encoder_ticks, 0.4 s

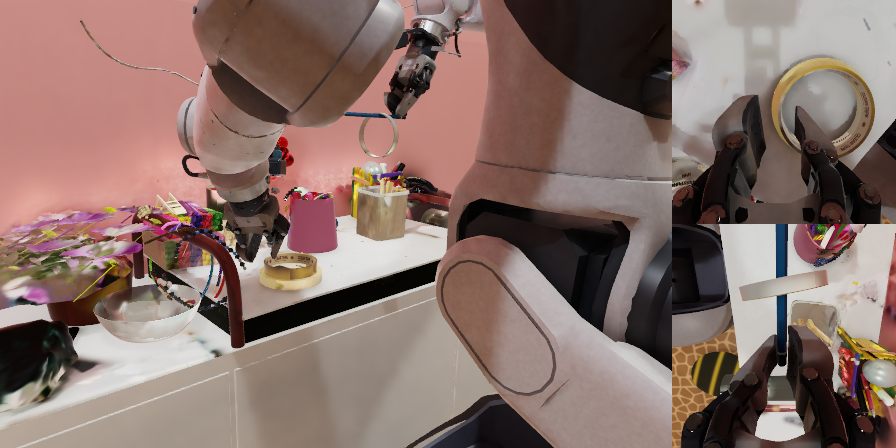R joints -13 -43 9 -102 -7 -36 70, 403 -81 258, 0 46 -89, 100 2 1, 7. L joints 99 -52 -72 -98 63 -32 -40, 365 236 45, 37 -44 -82, -76 -64 0, 25. Camera -312 627 279, 76 -60 -24, -61 -79 1
1896,1557,2155,892,1972,1638,2842,7,3171,1458,1226,930,2762,1684,1597,25

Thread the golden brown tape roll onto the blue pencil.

1896,1557,2155,892,1972,1638,2842,0,3163,1448,1238,959,2782,1680,1619,26
